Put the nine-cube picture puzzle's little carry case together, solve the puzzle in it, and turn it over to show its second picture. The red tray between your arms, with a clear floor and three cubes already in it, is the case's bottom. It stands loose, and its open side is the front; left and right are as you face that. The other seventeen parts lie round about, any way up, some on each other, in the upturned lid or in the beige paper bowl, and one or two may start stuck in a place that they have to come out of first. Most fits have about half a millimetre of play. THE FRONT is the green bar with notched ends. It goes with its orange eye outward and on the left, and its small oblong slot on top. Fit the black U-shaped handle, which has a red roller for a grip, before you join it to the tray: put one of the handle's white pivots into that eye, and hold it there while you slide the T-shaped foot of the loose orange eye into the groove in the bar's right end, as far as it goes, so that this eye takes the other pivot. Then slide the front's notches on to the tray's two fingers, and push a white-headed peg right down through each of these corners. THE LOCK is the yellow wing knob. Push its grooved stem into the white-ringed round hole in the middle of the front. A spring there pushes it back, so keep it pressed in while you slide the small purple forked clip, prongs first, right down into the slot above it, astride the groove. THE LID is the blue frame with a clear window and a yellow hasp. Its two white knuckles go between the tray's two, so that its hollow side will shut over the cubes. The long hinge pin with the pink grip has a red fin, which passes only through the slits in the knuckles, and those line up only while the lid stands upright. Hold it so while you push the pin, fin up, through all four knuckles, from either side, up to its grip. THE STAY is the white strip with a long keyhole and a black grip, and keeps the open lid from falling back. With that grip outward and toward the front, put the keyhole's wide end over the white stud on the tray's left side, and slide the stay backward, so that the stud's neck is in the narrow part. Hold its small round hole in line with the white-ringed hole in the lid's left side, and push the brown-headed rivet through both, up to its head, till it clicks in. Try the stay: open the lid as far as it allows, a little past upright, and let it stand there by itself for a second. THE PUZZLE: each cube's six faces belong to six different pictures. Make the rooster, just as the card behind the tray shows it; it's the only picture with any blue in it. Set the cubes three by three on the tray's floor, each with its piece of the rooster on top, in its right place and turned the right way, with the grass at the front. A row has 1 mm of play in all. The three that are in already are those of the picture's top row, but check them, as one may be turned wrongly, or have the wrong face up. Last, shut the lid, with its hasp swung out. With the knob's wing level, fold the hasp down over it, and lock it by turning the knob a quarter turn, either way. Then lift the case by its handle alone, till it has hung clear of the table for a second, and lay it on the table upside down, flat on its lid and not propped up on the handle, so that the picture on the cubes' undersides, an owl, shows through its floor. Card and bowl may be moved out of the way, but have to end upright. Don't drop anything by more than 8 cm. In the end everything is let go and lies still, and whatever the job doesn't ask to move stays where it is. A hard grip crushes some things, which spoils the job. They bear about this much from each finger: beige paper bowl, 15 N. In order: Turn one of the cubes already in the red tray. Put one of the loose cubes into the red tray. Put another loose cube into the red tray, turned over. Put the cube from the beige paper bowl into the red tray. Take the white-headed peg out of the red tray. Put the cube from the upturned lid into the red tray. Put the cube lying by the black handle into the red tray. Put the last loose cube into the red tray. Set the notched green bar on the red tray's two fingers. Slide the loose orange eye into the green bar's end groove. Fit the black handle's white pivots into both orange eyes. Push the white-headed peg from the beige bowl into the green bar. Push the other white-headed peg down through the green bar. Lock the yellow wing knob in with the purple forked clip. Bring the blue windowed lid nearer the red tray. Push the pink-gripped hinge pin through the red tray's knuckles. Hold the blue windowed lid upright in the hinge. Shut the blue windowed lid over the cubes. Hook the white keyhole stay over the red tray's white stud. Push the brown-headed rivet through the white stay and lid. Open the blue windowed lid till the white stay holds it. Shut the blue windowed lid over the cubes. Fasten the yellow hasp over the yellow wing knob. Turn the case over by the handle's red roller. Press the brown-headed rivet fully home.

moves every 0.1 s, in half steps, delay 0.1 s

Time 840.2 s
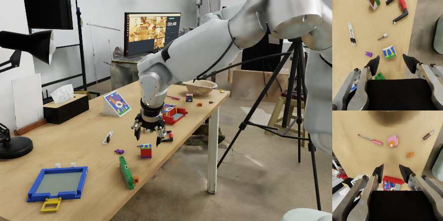C520 R530589615471596505587528459046e640489613 L481608469489591541597518485063e557500390

L492500488511474477500
L493500490511474477500
L493500490511472475500
L496502491506484484500
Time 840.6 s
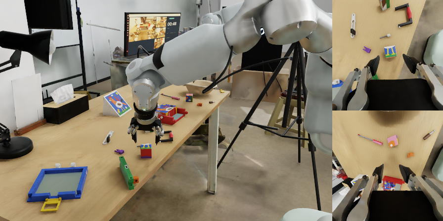C520 R530589615471596505587528459046e640489613 L480608467497588548600501505063e556503391

L495502494e500512496
Le502508495
hold
hold
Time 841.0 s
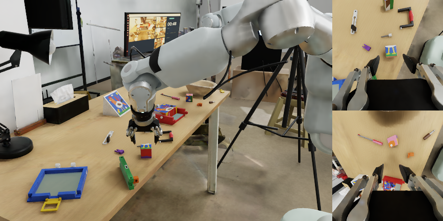C520 R530589615471596505587528459046e640489613 L479608467498588548600499506063e555505391

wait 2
L501526513
L504552527
L506540522
L502526514
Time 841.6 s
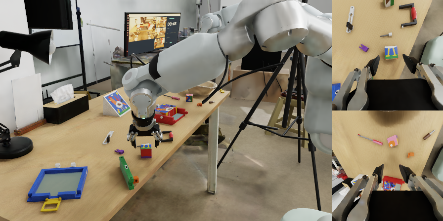C520 R530589615471596505587528459046e640489613 L480615469498588548600498507063e553506393

L495522518
L500516513501502502464
L501504506501502502464
L499498503501500502473
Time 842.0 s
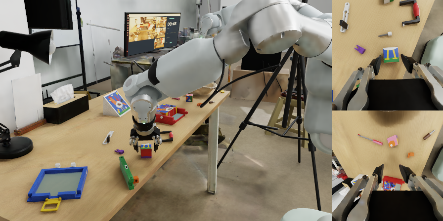C520 R530589615471596505587528459046e640489613 L479618471498588548600499506037e552507395

L499498503500500500490
L499498503500500500490
L499498503500500500490
L500474504
L501450506
L509454533498490501490e514494483
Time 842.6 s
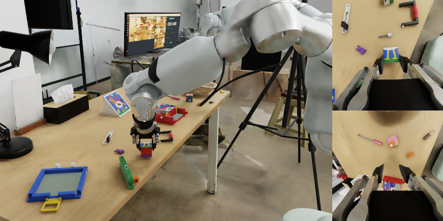C520 R530589615471596505587528459046e640489613 L479613472498588548600499507038e552506394

L518476558497480499490e508500490
L531484576499482498490
L531490572497482499490
L530490574497482499490
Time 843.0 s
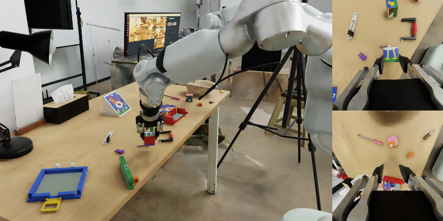C520 R530589615471596505587528459046e640489613 L482609483490589545597499523038e553505394

L532492574497482499490
L523496549497488499490
L524498548499488498490e487478530
L520498559497482499490e483474541
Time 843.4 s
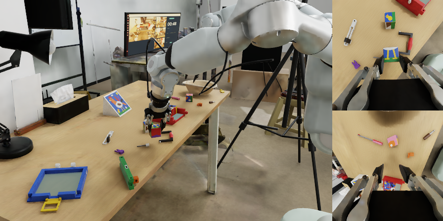C520 R530589615471596505587528459046e640489613 L486608494486589543593498536038e551504398

L529496568496482500490
L521496545498488501490
L522498547500488500490
L520498557500480500490e484468556
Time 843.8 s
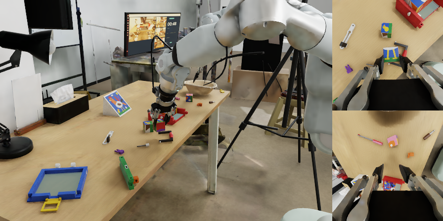C520 R530589615471596505587528459046e640489613 L489607504481590539589499546038e548501404

L532496574498482501490e481458573
L517496541496490502490
L517498543498488501490
L515496557500478500490e488474565
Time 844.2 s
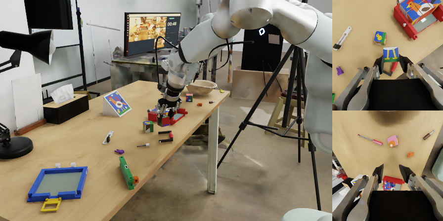C520 R530589615471596505587528459046e640489613 L493607514475590535581500559038e545495416

L531494576500480500490e487468583
L513496542499488503490
L514496544501488502490
L517498556501480502490
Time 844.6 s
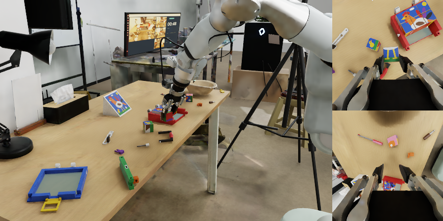C520 R530589615471596505587528459046e640489613 L497606525471590532572499569038e543492428

L528494575502480504490e491494577
L515496548501488502490
L515496546501488502490
L513496556502478504490
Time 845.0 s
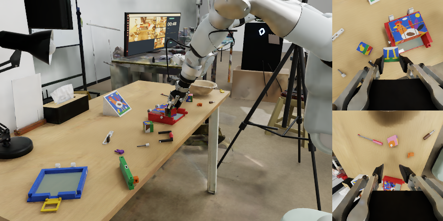C520 R530589615471596505587528459046e640489613 L501605536465589528563500578038e542493439

L524494572503482503490e487536557
L515496548503488501490e484546527
L514500540502488499490
L511498539503488501490
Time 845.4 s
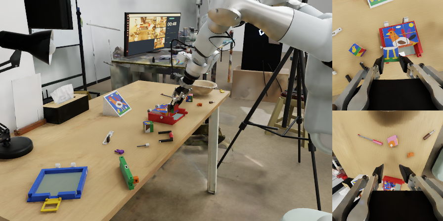C520 R530589615471596505587528459046e640489613 L505604546461589525554500584038e540498447

L511496539503490501490e489546523
L505498526501490502490e484558509
L510502526502492499490
L508500523
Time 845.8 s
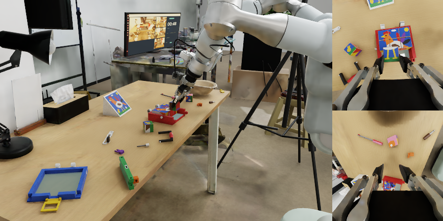C520 R530589615471596505587528459046e640489613 L507604552459588523548500588038e538505452

L504498518503496501490e491540504
L502498514503494501490e489552501
L509502514501494497490
L505500515502494499490
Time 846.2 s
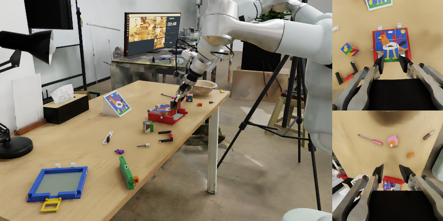C520 R530589615471596505587528459046e640489613 L508603555458588522546499589038e537511453

L501498513e495534504
L502502504e495532498
L503504501
hold
